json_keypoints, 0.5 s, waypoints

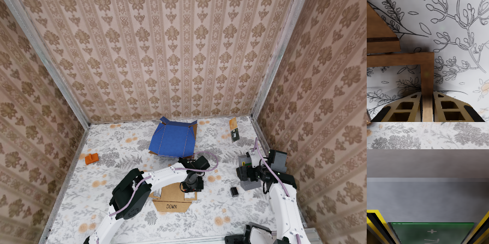R 269 -355 157, 62 12 -77, 17 -99 -1, 82. L 245 -110 13, 0 -21 -98, -11 -97 21, 10. Camera -89 -35 896, 67 -4 -74, -7 -100 -1
{"right": {"points": [193.7, -369.0, 250.0, 259.8, -304.9, 157.8, 277.2, -405.4, 156.8]}, "left": {"points": [245.9, -85.1, 130.7, 243.7, -124.9, 16.5, 247.1, -95.6, 10.2]}}

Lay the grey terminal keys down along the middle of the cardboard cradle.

{"right": {"points": [194.3, -368.6, 250.4, 263.0, -325.3, 157.0, 273.8, -384.8, 157.0]}, "left": {"points": [251.7, -55.1, 137.7, 244.3, -117.6, 34.8, 247.0, -94.9, 23.9]}}
